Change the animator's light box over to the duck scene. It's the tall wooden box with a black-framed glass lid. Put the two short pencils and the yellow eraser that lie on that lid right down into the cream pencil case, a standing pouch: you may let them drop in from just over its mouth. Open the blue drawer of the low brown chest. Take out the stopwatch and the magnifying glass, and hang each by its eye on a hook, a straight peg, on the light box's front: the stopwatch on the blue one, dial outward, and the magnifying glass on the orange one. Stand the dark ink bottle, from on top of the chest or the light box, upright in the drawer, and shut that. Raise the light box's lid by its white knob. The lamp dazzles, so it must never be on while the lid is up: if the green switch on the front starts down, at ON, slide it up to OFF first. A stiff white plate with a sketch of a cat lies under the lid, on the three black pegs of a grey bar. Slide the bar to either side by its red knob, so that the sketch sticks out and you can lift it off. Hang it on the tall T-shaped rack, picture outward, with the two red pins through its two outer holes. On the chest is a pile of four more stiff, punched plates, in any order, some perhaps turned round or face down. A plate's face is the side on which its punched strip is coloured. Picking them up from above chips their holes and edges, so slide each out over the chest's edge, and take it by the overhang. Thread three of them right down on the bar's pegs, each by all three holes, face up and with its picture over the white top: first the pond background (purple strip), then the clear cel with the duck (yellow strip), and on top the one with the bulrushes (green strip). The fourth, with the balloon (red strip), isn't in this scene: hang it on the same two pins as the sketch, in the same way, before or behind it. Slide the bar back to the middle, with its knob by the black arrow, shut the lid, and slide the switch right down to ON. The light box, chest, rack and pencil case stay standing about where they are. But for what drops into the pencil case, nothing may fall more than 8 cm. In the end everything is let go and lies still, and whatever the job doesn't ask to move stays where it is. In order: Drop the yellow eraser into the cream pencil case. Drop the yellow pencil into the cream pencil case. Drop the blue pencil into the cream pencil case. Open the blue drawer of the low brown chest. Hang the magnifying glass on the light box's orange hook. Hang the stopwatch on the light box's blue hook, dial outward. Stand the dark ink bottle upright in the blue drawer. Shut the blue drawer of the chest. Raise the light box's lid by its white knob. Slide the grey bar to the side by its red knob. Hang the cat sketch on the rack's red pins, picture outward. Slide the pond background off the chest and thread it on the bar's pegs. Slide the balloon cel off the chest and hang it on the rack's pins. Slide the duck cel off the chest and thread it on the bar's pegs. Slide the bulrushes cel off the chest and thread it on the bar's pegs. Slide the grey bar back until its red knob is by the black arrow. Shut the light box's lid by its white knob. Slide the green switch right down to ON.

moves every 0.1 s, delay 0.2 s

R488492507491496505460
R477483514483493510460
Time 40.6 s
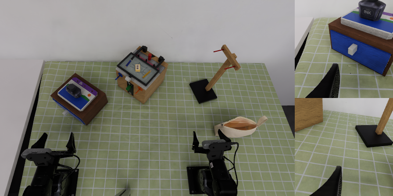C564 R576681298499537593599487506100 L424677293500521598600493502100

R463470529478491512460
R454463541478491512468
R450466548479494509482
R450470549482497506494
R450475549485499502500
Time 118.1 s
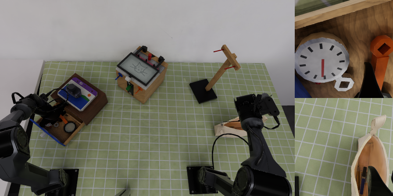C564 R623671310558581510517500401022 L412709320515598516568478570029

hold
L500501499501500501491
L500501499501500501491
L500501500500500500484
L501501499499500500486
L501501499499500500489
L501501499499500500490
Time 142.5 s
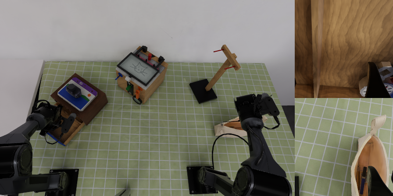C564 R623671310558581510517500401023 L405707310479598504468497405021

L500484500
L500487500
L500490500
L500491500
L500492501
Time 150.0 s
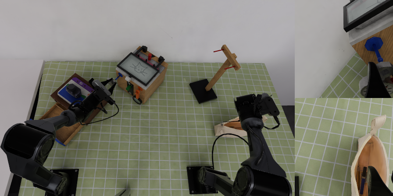C564 R623671310558581510517500401023 L473677356554517582568549445021

L502498503
L502498502
L502498501
L501499501
L501499501
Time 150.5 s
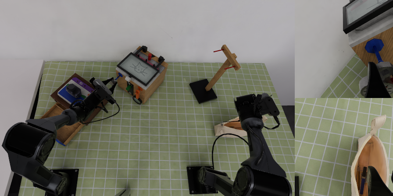C564 R623671310558581510517500401023 L474677357554517582568548445021

L501498501
L501498501
L501498501
L501498501
L501498501
L501498501
L501498501
L501498501
L501498501
L501498500
L501498500
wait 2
L502499502
L503499505
L504499506
L505499506
L505499507
L505499506
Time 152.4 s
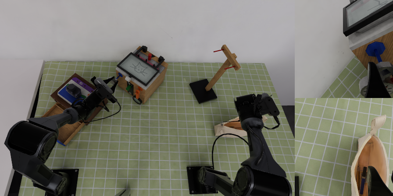C564 R623671310558581510517500401023 L475677359554517582569548445021

L504499506
L504500506
L503500506
L503500505
L502500503
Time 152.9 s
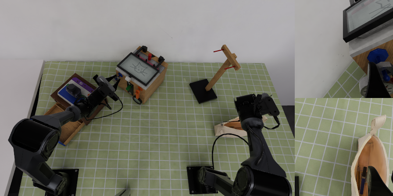C564 R623671310558581510517500401023 L477677361554516582569548445021

L502500502
hold
hold
hold
hold
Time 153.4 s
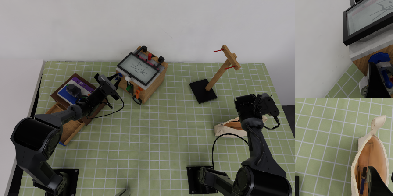C564 R623671310558581510517500401023 L478677362554516582569547445021

L499500500500500501529
L499500500500500501529
L499500500500500501519
hold
L499502499
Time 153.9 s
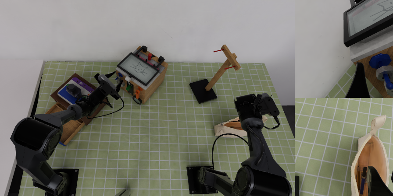C564 R623671310558581510517500401023 L478676362554516582569547445048

L499502499
L499502499
L499502499
L499502499
L491501489
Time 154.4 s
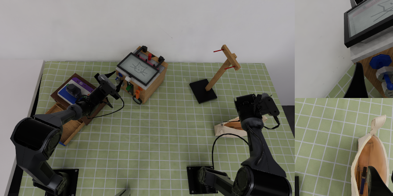C564 R623671310558581510517500401023 L478676362554516582569548445048

L484500479
L476496472497498500500
L472490472495496500500
L458478478485486498500
L445471484474476497500
